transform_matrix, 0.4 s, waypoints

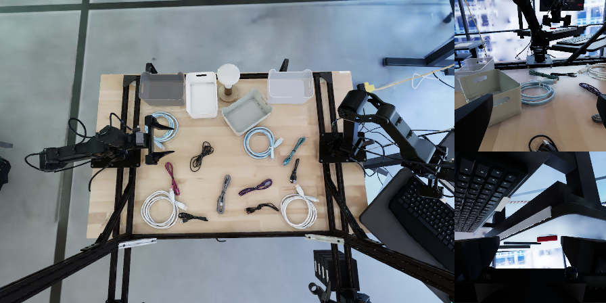R -135 -747 181, -15 -82 -55, 97 -23 7, 80. L 17 216 186, 2 -100 -3, -100 -2 -9, 80. Camera -164 16 924, 18 -1 -98, -2 -100 0
right matrix: 0.183 0.971 -0.151 -0.135 0.528 -0.227 -0.818 -0.747 -0.829 0.070 -0.555 0.181; gripper: 0.080
left matrix: -0.090 -0.996 0.022 0.017 -0.028 -0.020 -0.999 0.216 0.996 -0.091 -0.026 0.186; gripper: 0.080

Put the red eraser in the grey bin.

right matrix: 0.118 0.986 -0.117 -0.128 0.494 -0.160 -0.854 -0.772 -0.861 0.043 -0.506 0.185
left matrix: -0.090 -0.996 0.020 0.016 -0.029 -0.018 -0.999 0.216 0.996 -0.090 -0.027 0.186
